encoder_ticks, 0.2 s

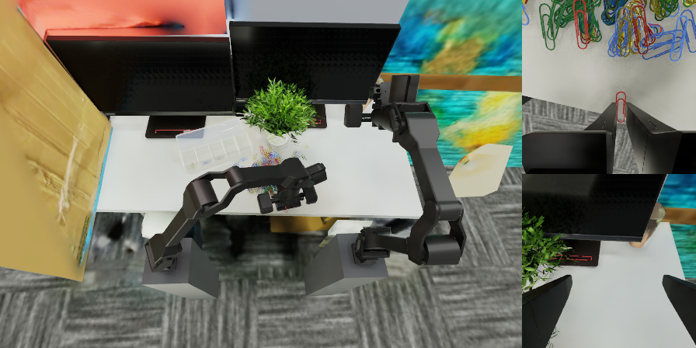R joints 0 71 73 -44 1 -1, 355 -312 273, 75 -1 -67, 0 -100 2, 86. L joints -67 127 97 -61 0 -79, 161 -72 18, -1 2 -100, 20 -98 -2, 7. Camera -172 34 890, 47 -3 -88, -3 -100 2
2048,2856,2874,1553,2056,2039,86,1288,3491,3146,1354,2049,1155,7

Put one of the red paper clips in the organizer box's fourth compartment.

2048,2856,2874,1553,2056,2039,86,1288,3481,3169,1324,2049,1153,4
